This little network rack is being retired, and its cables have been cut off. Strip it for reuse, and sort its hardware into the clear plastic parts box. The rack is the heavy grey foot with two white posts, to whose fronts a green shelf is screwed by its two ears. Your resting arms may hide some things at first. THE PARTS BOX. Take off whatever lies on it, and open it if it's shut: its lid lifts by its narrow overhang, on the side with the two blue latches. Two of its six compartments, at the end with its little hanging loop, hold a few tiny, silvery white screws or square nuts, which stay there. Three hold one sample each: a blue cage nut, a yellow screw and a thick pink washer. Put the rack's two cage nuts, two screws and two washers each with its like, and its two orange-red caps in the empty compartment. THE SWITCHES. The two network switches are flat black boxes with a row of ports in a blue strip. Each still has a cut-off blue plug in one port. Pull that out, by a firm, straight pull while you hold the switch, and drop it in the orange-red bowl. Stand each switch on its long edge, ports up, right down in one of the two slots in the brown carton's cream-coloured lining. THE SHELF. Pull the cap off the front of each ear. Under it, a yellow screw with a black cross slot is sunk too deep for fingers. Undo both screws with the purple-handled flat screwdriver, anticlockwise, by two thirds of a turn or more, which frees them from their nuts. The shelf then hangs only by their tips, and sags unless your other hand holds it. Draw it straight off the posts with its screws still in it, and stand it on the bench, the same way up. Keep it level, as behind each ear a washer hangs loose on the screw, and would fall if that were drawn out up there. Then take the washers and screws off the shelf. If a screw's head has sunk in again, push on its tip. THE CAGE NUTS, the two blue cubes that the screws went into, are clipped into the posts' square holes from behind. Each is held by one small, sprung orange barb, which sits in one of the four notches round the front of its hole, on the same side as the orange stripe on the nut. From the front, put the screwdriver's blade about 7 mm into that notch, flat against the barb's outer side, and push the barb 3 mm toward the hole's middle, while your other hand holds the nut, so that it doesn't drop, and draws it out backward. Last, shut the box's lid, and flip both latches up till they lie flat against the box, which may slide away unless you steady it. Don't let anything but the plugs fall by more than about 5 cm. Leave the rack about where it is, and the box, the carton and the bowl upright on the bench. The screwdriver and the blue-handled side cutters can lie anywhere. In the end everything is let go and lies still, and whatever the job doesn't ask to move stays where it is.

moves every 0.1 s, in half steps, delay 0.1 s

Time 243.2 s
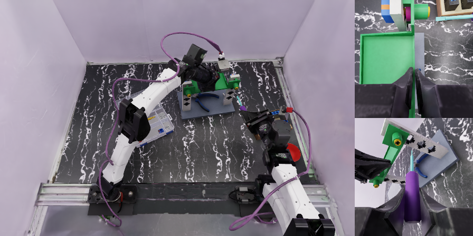C559 R564691369481519596547588492022 L538688398578561515516503401003

R499444517510508539490
R505448518513508520490
R509450518514508510490
R510448515516508506490
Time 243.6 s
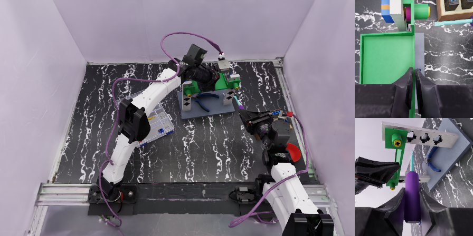C559 R562691370478520595527595486022 L538688398578561515516503401003

R510446515517508504490
R511444514518508503490
R511446514518508503490
R511450514517508501490
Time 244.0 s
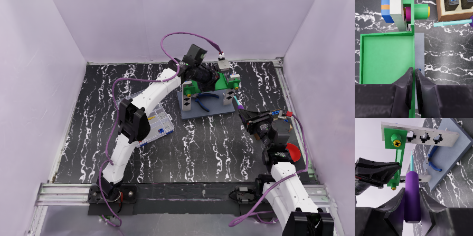C559 R562690370478519596525596487022 L538688398578561515516503401003

R511462510513508501490
R509480506507506500490
R507496503
R503506501
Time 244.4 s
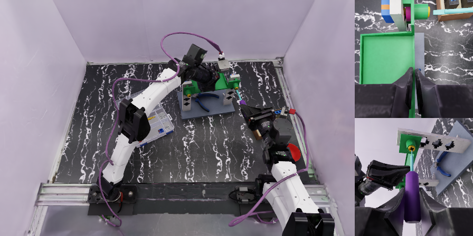C559 R563684372479513597524597493022 L538688398578561515516503401003

R502506499
R500506500
R499508498
R499508498
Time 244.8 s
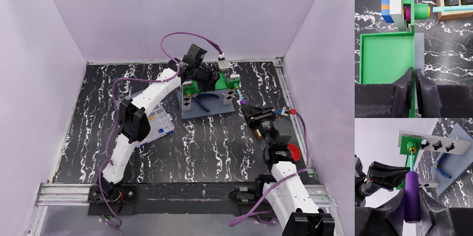C559 R563684372480512597524597493022 L538688398578561515516503401003

R499504498
R499506498
R499508498
R499506498
R497504499499498487490
R497504502501496476490
R498502504499496477490
R497496507502498480490
R499494506501498487490
R498498504502500492490
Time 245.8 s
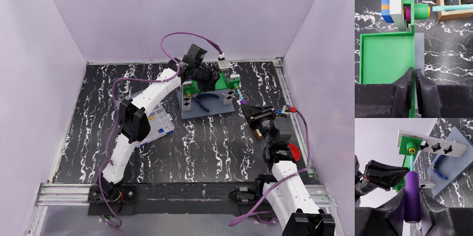C559 R563683372481513597530595493022 L538688398578561515516503401003

R496500500500498493490
R496498500
R494498499
R496498500
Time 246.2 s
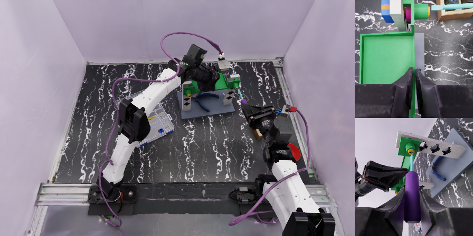C559 R564684373482514597532595493022 L538688398578561515516503401003

R496496500
R496496500
R496496500
hold
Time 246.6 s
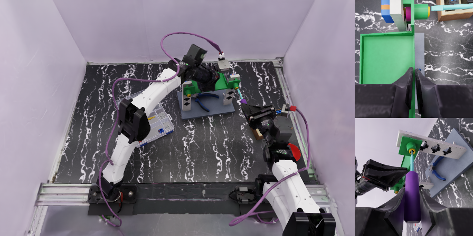C559 R563683373481513597534594494022 L538688398578561515516503401003

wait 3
R500502500
R498502501
hold
R497502502498498501490
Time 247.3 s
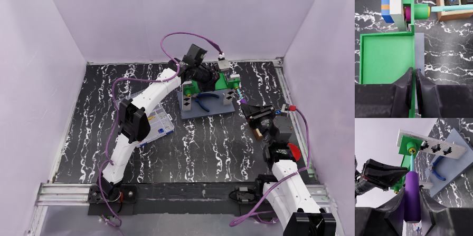C559 R563683373481514597534594493022 L538688398578561515516503401003

R497500502
R496498505
R496496505
R496494505498498501490
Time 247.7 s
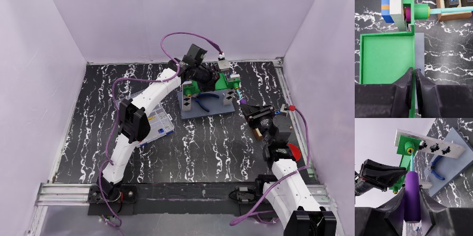C559 R563684373481515597534594492022 L538688398578561515516503401003

R496490505
R498490504
R498490501
R498490501
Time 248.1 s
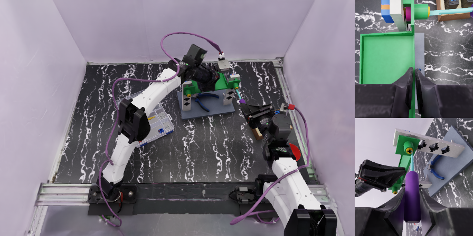C559 R563685374480517597534593491022 L538688398578560515516503401003

R498490501
R498492501
R498492501
R499492503
R499492503
R499492503
R499492503
R499492503
R499492503
R501492502
R500490500
R500490500506500501490
R500490500
R500490500
R500490500
R500490500
R500490500
R500492500
R500494500
R500494500
R500494500
R500494500
R500496500
R500496500
R501496502
R501496502
